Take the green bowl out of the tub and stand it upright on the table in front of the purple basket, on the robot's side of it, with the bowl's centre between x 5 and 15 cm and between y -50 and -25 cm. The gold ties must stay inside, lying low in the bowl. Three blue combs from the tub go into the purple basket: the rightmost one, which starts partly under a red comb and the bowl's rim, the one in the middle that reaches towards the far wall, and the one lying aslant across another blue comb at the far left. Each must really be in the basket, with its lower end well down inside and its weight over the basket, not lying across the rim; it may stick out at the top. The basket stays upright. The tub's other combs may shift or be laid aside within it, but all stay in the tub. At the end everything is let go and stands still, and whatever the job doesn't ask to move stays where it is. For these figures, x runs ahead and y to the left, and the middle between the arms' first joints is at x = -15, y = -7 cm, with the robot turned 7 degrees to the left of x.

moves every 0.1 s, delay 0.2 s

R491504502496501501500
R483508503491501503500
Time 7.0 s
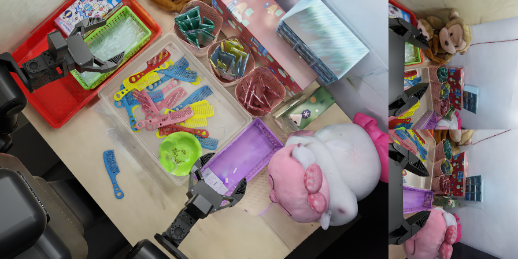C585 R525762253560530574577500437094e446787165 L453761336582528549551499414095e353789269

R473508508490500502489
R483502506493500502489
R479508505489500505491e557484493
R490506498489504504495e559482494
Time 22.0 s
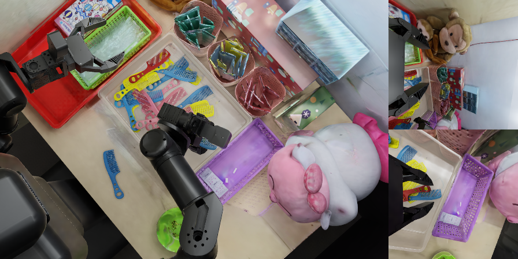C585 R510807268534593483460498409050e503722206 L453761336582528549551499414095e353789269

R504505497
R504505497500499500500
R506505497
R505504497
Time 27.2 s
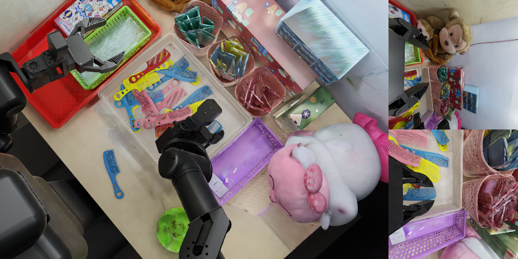C585 R517809279548585523565483426039e506706198 L453761336582528549551499414095e353789269

R510473504508497504490e507494472
R502464497505503507490
R497461497503504507490
R497463496502504506490
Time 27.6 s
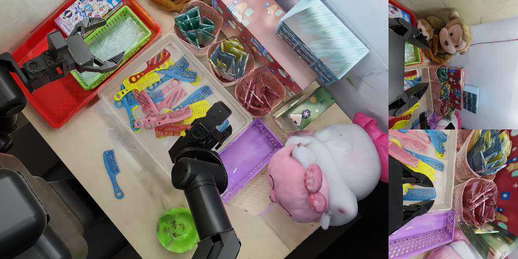C585 R521797280540585534570496428039e508702188 L453761336582528549551499414095e353789269

R498479498501502504490
R500492501e501502495
Re501505498
hold
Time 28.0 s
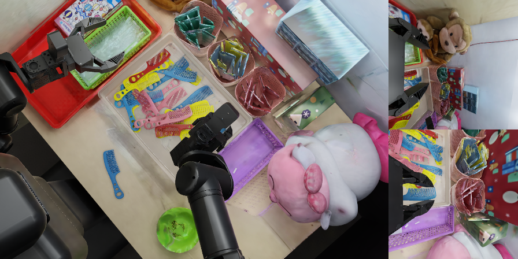C585 R520790280537587534568500427039e509698184 L453761336582528549551499414095e353789269

hold
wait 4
R510500490
R520500480499501500490
R525500475498502501490
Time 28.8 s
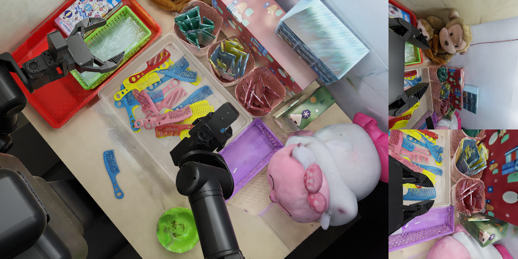C585 R521790278537586535568500427039e509699181 L453761336582528549551499414095e353789269

R525499476
R527498476499501501490
R526502475e501507478
R527504476499502501490e501510479
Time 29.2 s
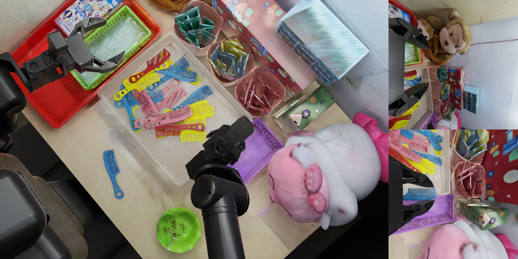C585 R531790268535588532567500426039e510699173 L453761336582528549551499414095e353789269

R522507478499502502490
R515517487
R508528493
R502527495
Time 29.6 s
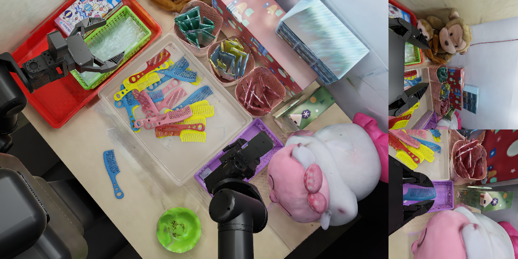C585 R541793260536588531566500425039e510702167 L453761336582528549551499414095e353789269

R500522499
R500520501
R499519500
R499515500
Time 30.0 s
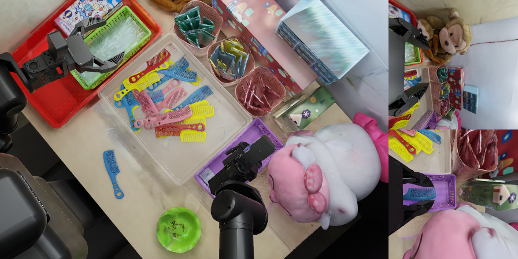C585 R542804259535589530566500425039e510706168 L453761336582528549551499414095e353789269

R499512501
R499508501e501508501
R499506500e500508500
R500506500
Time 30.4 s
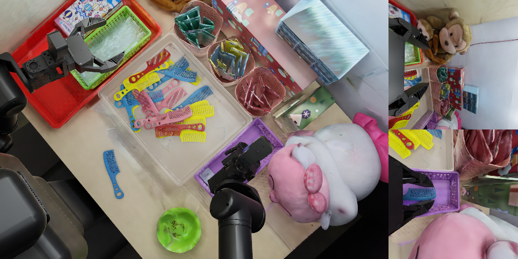C585 R542808259535589530566499425039e511708170 L453761336582528549551499414095e353789269

R500507500
R500507501
R499508501
R499506501
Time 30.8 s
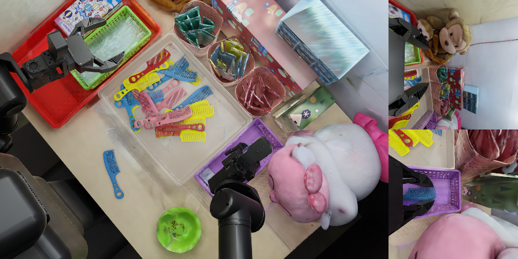C585 R542810259535589530566499425039e511710170 L453761336582528549551499414095e353789269

R499503501500500500514
R499501501500500500511
R499500501500500501509
hold
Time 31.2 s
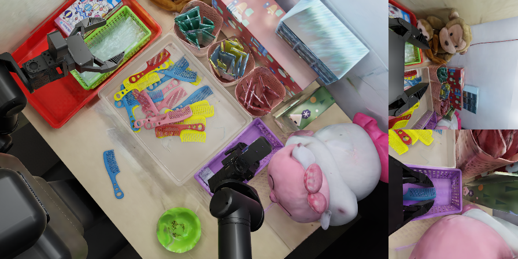C585 R542812259535589530566499425046e511711170 L453761336582528549551499414095e353789269

hold
hold
hold
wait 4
R498485498
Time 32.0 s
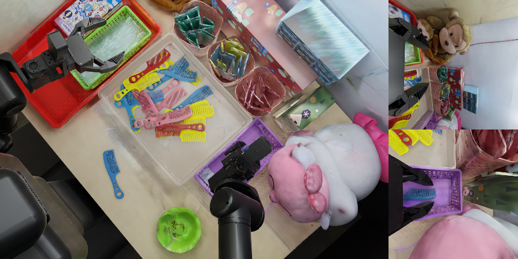C585 R542811259534589530566500425049e511709169 L453761336582528549551499414095e353789269

R495470496
R493454498
R490447499
R486464514500500500500
R482484526e502502518
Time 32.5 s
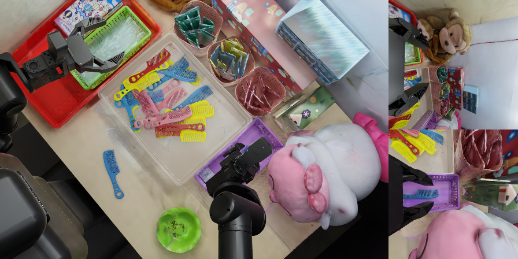C585 R539796257534589529565500424049e510706167 L453761336582528549551499414095e353789269

R480495530499500501500e502507525
R481500530499502502500
R482501531
R482503530499501501500
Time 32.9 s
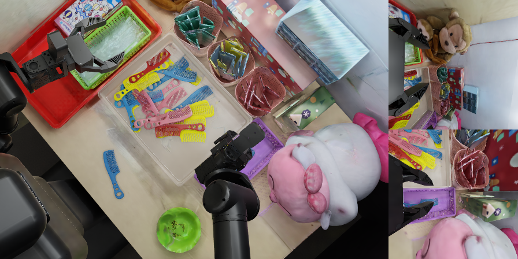C585 R530791270533590528564500423049e510705175 L453761336582528549551499414095e353789269

R490503518
R489503519
R486503525499501501500
R480503531e495511531
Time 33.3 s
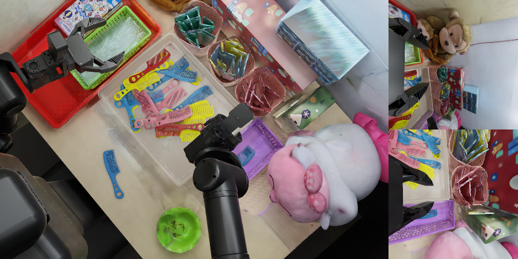C585 R524792280532591526563500423049e509706186 L453761336582528549551499414095e353789269

R491502519499501500500e497511518
R489505519499502501500
R486506525
R481508530499501502500
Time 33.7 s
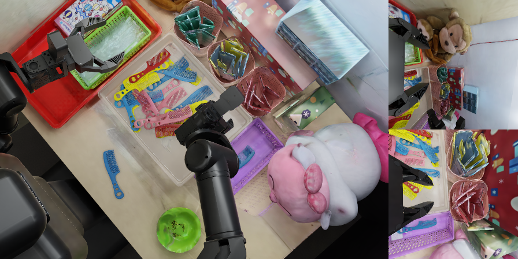C585 R520793288532591525562499422049e507708195 L453761336582528549551499414095e353789269

R490506517
R493512515
R492519518
R488520518499501501500
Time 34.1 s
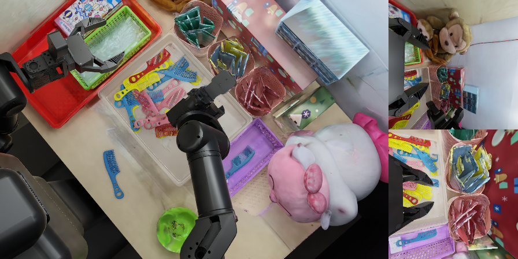C585 R513797299531592524562500421049e503712206 L453761336582528549551499414095e353789269

R493516514e491518516
R497510507e495514508
R497510505
R498509506499500501500
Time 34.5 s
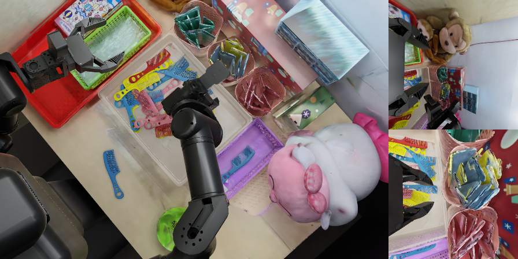C585 R510803304530593523561500421049e500716212 L453761336582528549551499414095e353789269

R497510506
R499509504
R498508503
R498507503e497511503
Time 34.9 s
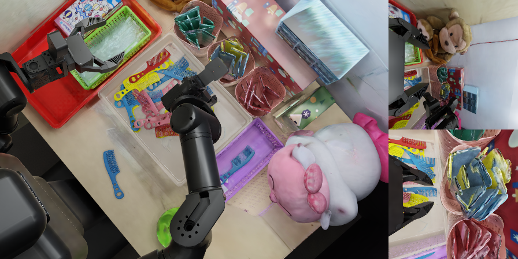C585 R509806307529593522561500421049e498719214 L453761336582528549551499414095e353789269

R499507503e497512503
R497508503
R498505502500501500500
R500502501
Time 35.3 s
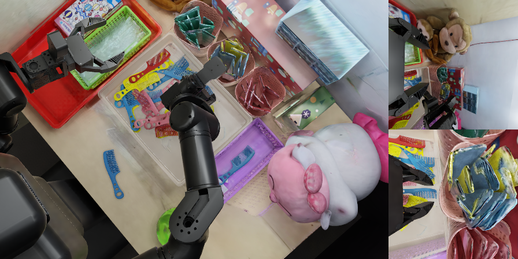C585 R508808308529593522561500421049e497722216 L453761336582528549551499414095e353789269

hold
hold
hold
hold
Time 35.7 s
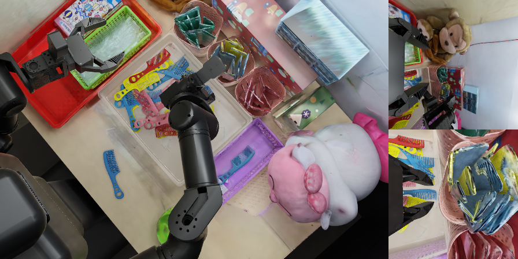C585 R508809308529593522560500420049e497723216 L453761336582528549551499414095e353789269

R501503499
R503506500
R503506500
R503507499499500501500
R502507500
R502507500
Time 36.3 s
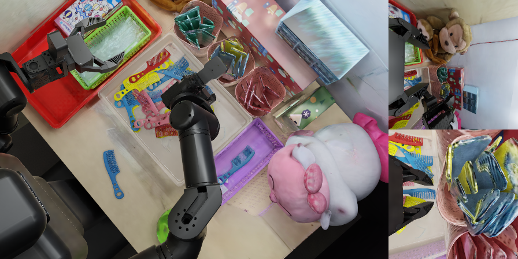C585 R509811308529593522560500420049e496724217 L453761336582528549551499414095e353789269

R501507499e499510499
R501508499e499511498
R500507499
R500505500
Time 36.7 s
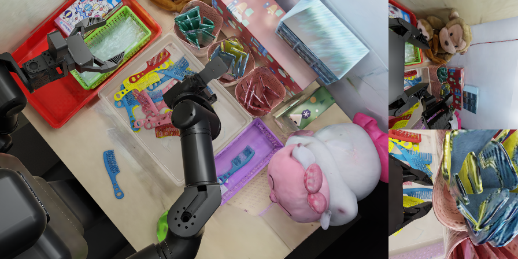C585 R510814308528594521560500420049e496726217 L453761336582528549551499414095e353789269

R499505501
R500505500
R501505499
R500500500
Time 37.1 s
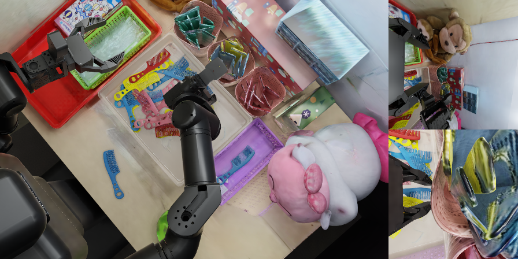C585 R510815309528594521560500420049e495727217 L453761336582528549551499414095e353789269

R500500500
hold
hold
hold
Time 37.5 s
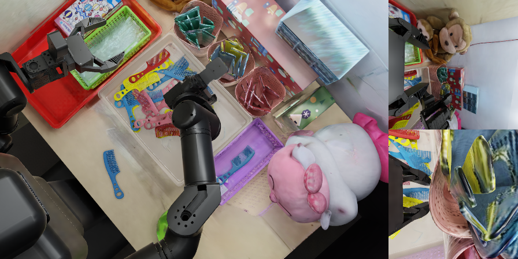C585 R510815309528593521560500420049e495727218 L453761336582528549551499414095e353789269

hold
R500500500500500500492
R500500500500500500492
R500500499500500500479
R500500499500500500482
R501501498500500500487
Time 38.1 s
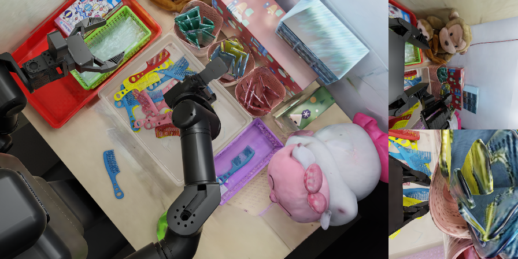C585 R509815309528593522560500420039e495727218 L453761336582528549551499414095e353789269

R501501498500500500490
R501501498500500500490
R501501498500500500490
R500495500502503497490
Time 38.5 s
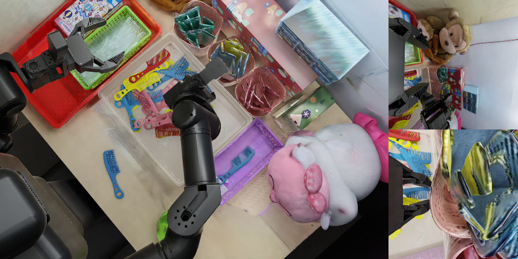C585 R509815309528593522560501420037e495727217 L453761336582528549551499414095e353789269

R500488501503505495490
R496484504507508495490
R496482505510511495490
R494482503509511495490
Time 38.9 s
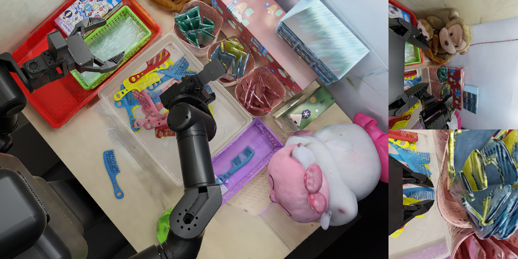C585 R510811309536590524553501415037e496728215 L453761336582528549551499414095e353789269

R494480503509511494490e501513494
R496474501507506493490e502506494
R496472497503501493490
R506468490500496494490
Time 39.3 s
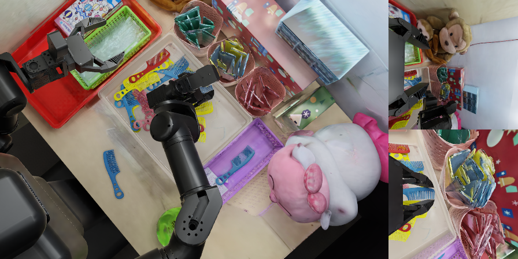C585 R509801309549582528541506409037e499728211 L453761336582528549551499414095e353789269

R512470483498493496490
R519477475497492498490
R516485473497490501490
R515490475497492502490
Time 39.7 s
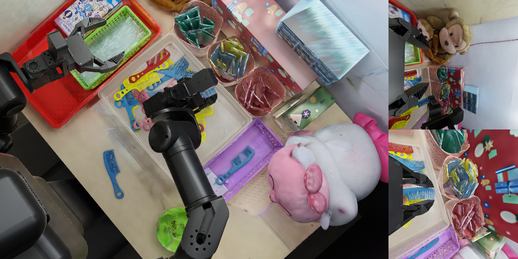C585 R513792303550581530549502413037e503724204 L453761336582528549551499414095e353789269

R511493474498493502490
R508496473499494502490
R508498474499495501490
R505498481499495501490
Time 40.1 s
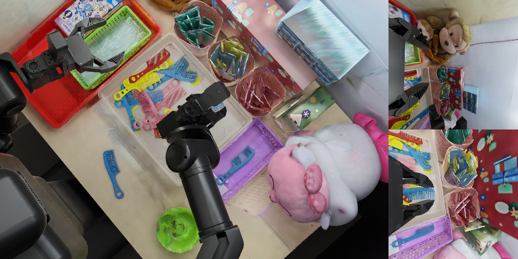C585 R518790291544584532558500419037e508719192 L453761336582528549551499414095e353789269

R503497490
R503497492
R502499491500498501490
R503499490
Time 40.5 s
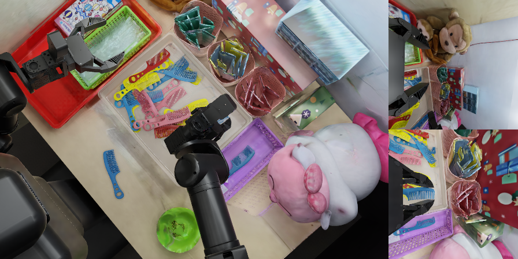C585 R520790284542585533562500422037e510717183 L453761336582528549551499414095e353789269

R502498492500498500490
R501498494
R503498494500498500490
R502498494
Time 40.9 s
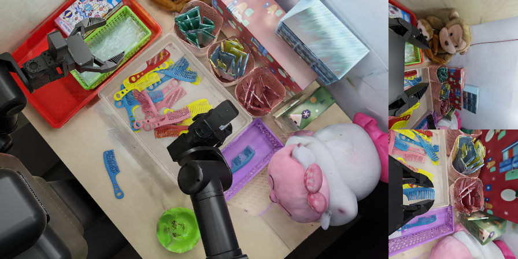C585 R521790281540585533564500423037e510717180 L453761336582528549551499414095e353789269

R503498494500499501490
R501498497
R501498499
R501498500
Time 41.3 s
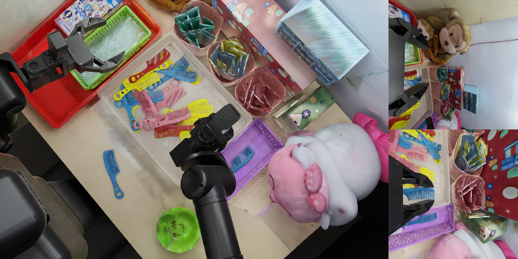C585 R521790279538586533565500424037e511716178 L453761336582528549551499414095e353789269

R500498500
R500498501
R500498501
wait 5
R509499491
R519499481499499501490
R526499475497500502490
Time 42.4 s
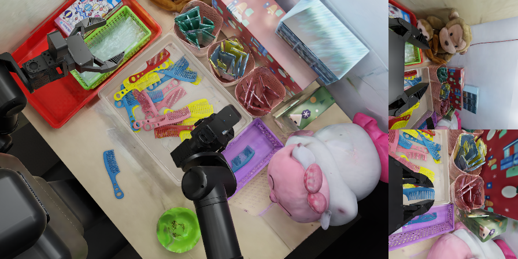C585 R522790278538586534566501425037e511715175 L453761336582528549551499414095e353789269

R528499475497500502490
R527499476
R527503475498501501490
R526507475497500502490
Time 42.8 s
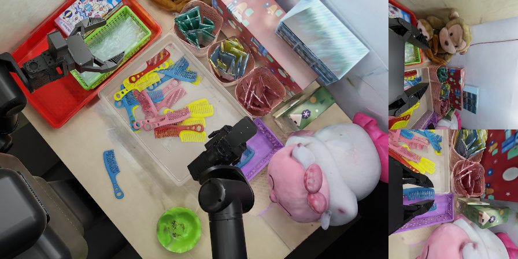C585 R533789268535588532567501425037e511714168 L453761336582528549551499414095e353789269

R524507478e499505489
R515519487e499513495
R506530495
R501526497
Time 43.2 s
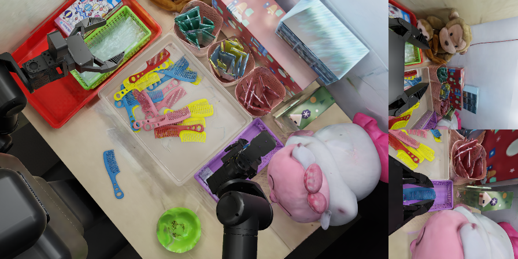C585 R541793260534589530567500425037e510715164 L453761336582528549551499414095e353789269

R501521498
R501520500
R500520499
R500516499
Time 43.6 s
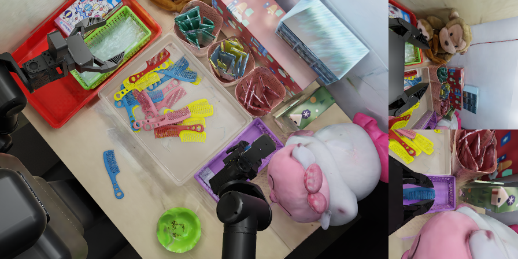C585 R542803260534589530567500425037e510719164 L453761336582528549551499414095e353789269

R500513499
R501508499
R501507499
R501508499
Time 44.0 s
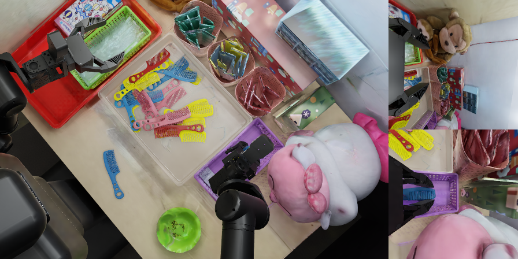C585 R542807260534589530566500425037e510721165 L453761336582528549551499414095e353789269

R500510499
R500510499
R500509499
R500506499499500501514
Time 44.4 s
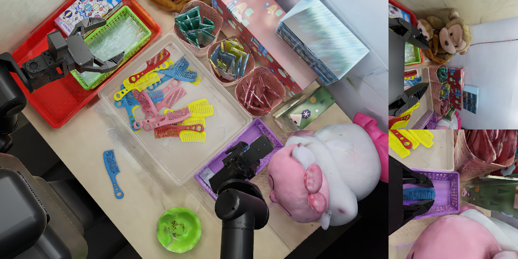C585 R542809260534589530566500425037e510721166 L453761336582528549551499414095e353789269

R500504499499500501511
R500502499499500500508
hold
hold
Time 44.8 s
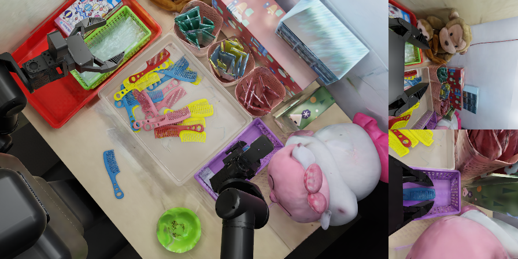C585 R542811260533590530566500425046e510722166 L453761336582528549551499414095e353789269

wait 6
R498486498
R496471497
R495454499
R492447498501501500500
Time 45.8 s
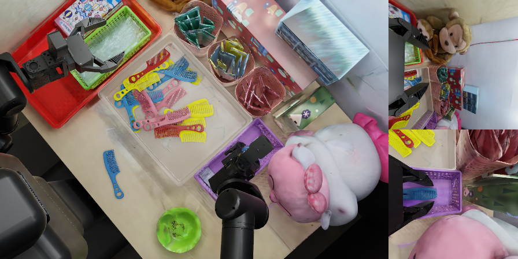C585 R541804258533590528566499425046e510719165 L453761336582528549551499414095e353789269

R486462511502504502500
R480480523502507503500
R477490525502507503500e502509517
R477496526502507503500e501513519
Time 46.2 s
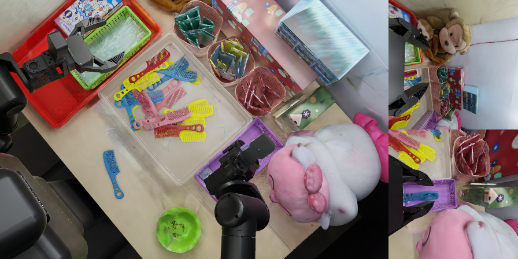C585 R535791263533591527560502420046e510717166 L453761336582528549551499414095e353789269

R476501527502508504500
R474502529501508504500
R485501517501504503500
R486501517501504503500
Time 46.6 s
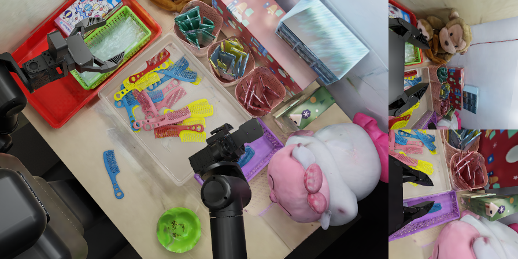C585 R526790272531592525551506414046e511719173 L453761336582528549551499414095e353789269

R483501522501508503500
R474502530502508504500
R476502528501509504500
R477502528501509504500
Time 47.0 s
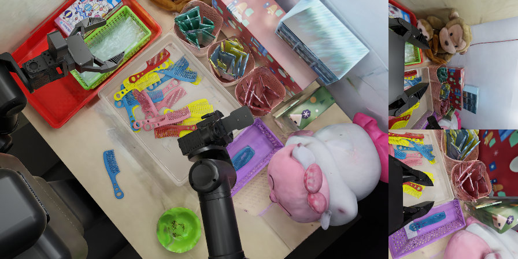C585 R519791281529593523542509410046e509722183 L453761336582528549551499414095e353789269

R477502528502509504500
R487501516501505503500
R486501516501505503500
R484501523501509503500
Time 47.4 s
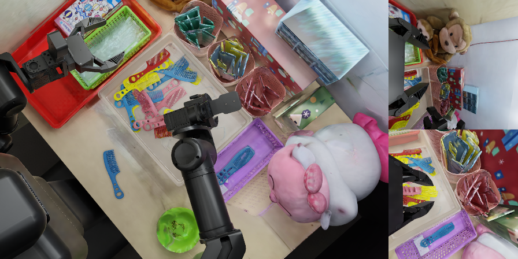C585 R510792291527594521532512406046e506725195 L453761336582528549551499414095e353789269

R475502529501508504500e488499533
R487501516501505502500e493493519
R489502516501505501500
R484506523501508503500
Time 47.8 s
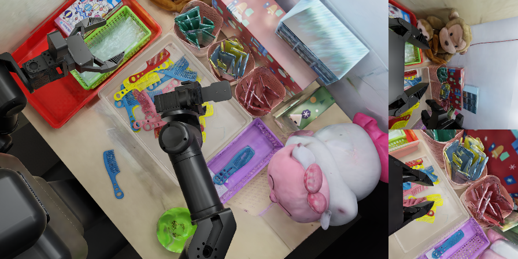C585 R503792300525595520521515403046e502726205 L453761336582528549551499414095e353789269

R476508528501509505500
R483514525501510505500
R487519521501509504500
R490519516501508503500
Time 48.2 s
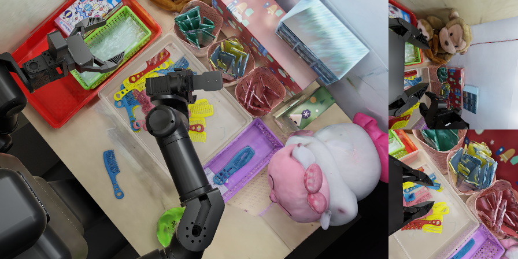C585 R496796310522596518508517402046e496728215 L453761336582528549551499414095e353789269

R492515514501506503500
R496508508500503502500
R498507505500503501500
R498509506501503501500
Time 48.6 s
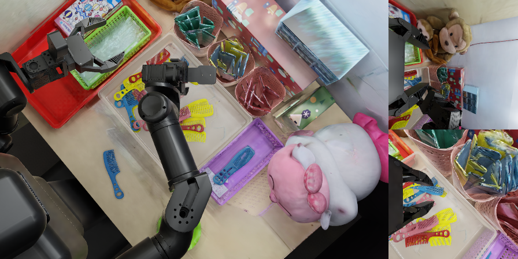C585 R492802315520596517499517402046e490732222 L453761336582528549551499414095e353789269

R496509506501503501500
R498507505500503501500
R498506505
R499506504501502501500
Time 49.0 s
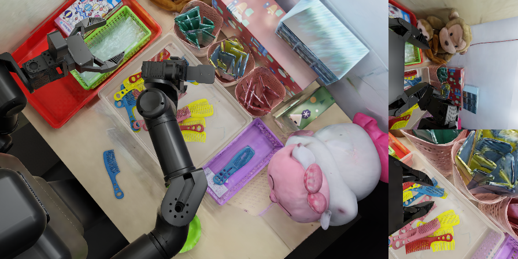C585 R491805318520597516495518402046e487734224 L453761336582528549551499414095e353789269

R498506504
R497506504500502501500
R498504503
hold
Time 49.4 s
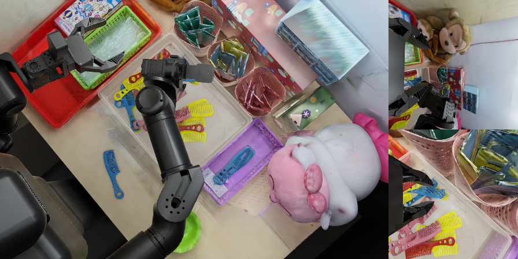C585 R490808319519597516493518402046e485735226 L453761336582528549551499414095e353789269

hold
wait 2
R502502501501501500500
R504505501501502500500
R504505500
